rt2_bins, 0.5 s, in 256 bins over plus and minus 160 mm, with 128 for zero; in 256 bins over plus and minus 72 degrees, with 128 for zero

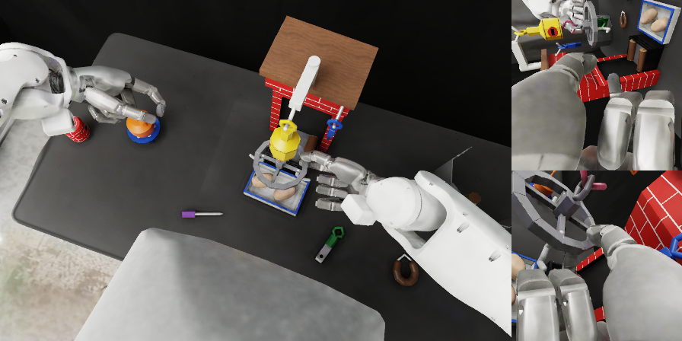R 455 -33 219, 10 99 -3, 1 2 100, 23, tips -45 -82 194, -43 -110 194, -22 -77 96, -3 -81 91, 17 -87 82. L 443 258 267, -29 -89 -35, 73 3 -69, 24, tips -41 86 193, -39 116 193, -17 82 97, 2 84 90, 22 86 82. Camera 197 -12 875, 30 9 -95, 28 -96 0

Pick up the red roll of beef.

0 125 97 129 128 128 128 186 128 128 128 128 128 128 128 128 128 128 128 128 128 128 128 128 128 128 128 128 128 184 128 128 128 128 129 128 128 128 128 128 128 128 128 128 128
